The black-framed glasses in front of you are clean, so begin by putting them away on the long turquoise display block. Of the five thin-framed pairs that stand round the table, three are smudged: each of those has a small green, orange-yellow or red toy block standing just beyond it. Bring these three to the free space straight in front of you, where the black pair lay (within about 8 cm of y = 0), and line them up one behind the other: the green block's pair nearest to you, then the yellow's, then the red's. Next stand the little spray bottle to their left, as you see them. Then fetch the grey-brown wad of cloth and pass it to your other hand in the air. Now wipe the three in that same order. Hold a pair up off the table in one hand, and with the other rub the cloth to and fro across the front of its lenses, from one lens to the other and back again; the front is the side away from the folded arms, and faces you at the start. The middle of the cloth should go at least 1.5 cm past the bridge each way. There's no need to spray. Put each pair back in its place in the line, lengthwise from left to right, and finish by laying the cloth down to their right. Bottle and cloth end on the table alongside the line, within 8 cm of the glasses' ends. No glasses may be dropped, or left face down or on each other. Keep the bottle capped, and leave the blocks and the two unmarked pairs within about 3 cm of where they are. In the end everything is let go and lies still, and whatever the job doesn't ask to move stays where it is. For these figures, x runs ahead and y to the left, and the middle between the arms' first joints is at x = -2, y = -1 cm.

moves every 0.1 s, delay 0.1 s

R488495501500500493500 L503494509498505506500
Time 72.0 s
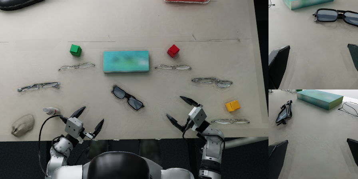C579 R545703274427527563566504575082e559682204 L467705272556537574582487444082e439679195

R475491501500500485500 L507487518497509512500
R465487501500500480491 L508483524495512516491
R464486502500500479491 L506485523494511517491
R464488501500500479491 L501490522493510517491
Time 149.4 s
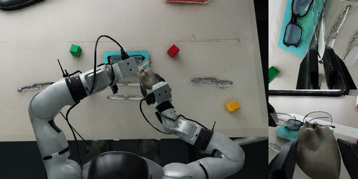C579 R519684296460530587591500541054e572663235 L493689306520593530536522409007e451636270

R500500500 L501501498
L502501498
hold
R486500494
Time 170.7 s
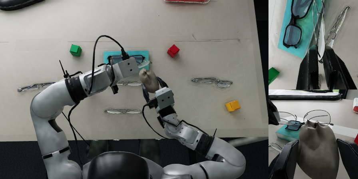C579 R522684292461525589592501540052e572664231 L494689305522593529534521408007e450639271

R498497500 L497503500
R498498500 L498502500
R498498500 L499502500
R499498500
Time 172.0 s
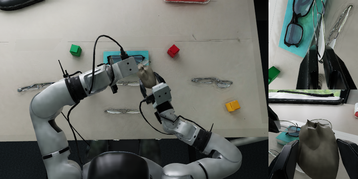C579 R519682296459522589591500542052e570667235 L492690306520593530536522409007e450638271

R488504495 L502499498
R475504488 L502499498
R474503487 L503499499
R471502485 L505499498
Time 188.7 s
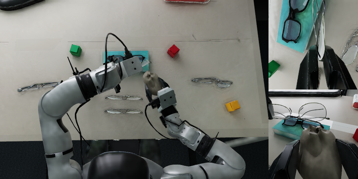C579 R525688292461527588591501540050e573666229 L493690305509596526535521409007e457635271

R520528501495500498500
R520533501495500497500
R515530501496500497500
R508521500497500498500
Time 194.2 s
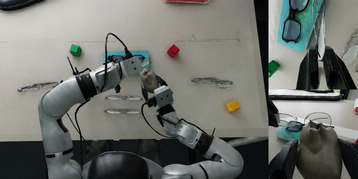C579 R520683295460524588591500542054e571667232 L493690305509596526535521409007e457635271

R497504509
R499504505
R499503502
R486503494
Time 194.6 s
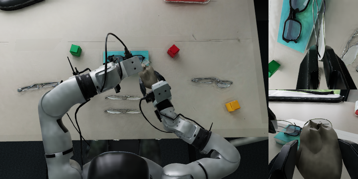C579 R519683297460525588591500541054e570668235 L493690305509596526535522409007e457635271

R473503487
R471503485
R470504484 L503500498
R467504482 L503500498
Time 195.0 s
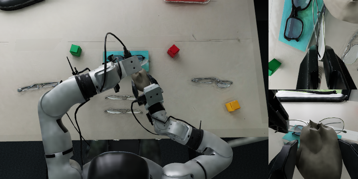C579 R511683294462525589592501539054e566673238 L492689306507596527536523409007e457635271

R470503483 L503500498
R483503490 L504500498
R492502495 L503500498
R507502502 L503500499
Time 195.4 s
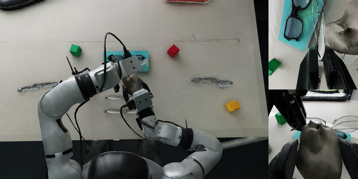C579 R505683291463525589592500538054e563676239 L492690306507596527536522409007e457635271

R520501509499497500490 L503500499
R525501512
R530499516 L498500499
R532498518 L497501499
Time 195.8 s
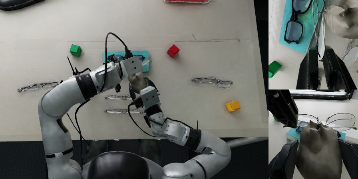C579 R512684293460527588591499542054e567672237 L493689306509596527535522409007e457635271

R530498517 L498501499
R517498510
R507498505
R488499495
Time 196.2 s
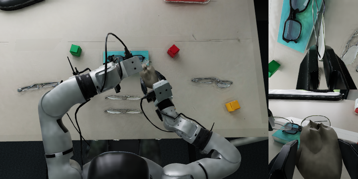C579 R520684298460526588591500541054e570667234 L493689305509596526535521409007e457635271

R474500488
R469501485
R466502482
R464503481 L503500500
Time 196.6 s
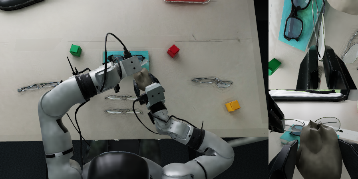C579 R513683295462525589592501539054e567672237 L492689305507596527536523409007e457635271

R465503482e477523509 L502500500
R479502488e486515503 L503501499
R491501494 L502501498
R506500502500497500490 L502500499
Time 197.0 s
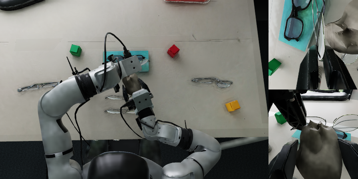C579 R505684291463526589592500538054e562677239 L492689305507596526536522409007e457635271

R517500507500497501490 L502500500
R522500511
R516500509 L498501499
R513498508 L498501499
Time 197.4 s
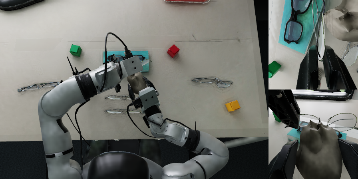C579 R510684293460526588591499542054e566674237 L493689306509596527535522409007e457635271

R512499507 L498500499
R514499508
R512500507
R510500506
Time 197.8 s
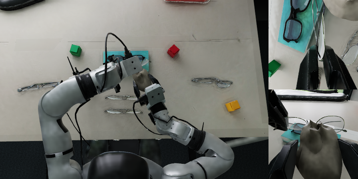C579 R515684295460525588591500542054e568671235 L493689305508596526535522409007e457635271

R509500505
R509501504
R509501504
R508501504
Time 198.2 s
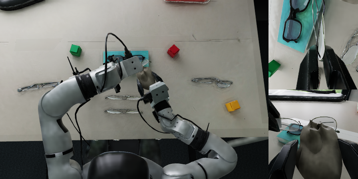C579 R518684297460525588591500542054e569670234 L493689305508596526535522409007e457635271

R506501503
R503501502
R502501501
R501501501
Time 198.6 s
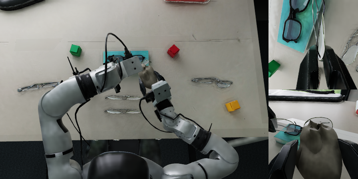C579 R519684297460525588591500542054e570669234 L493689305508596526535522409007e457635271

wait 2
R501503503501500501490
R500505505502500501490
R487504498
R473503489
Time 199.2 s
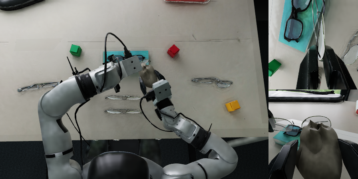C579 R519684298460523589591501541054e569670234 L492689306508596527536523409007e457635271

R470502485 L503501499
R464502481500497499490 L505501499
R462501480 L506501498499502498494
R465501481500497499490 L506501497499502498494
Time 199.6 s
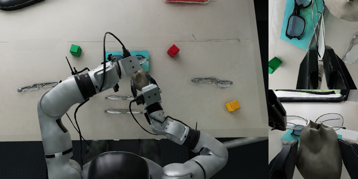C579 R510685295463523590592501538054e564676237 L491689306506596528537524410007e457635271

R479500488501497499490 L506501496498503498494
R490499494 L506502496498502499494
R507499502 L505502497
R520499509 L503501498
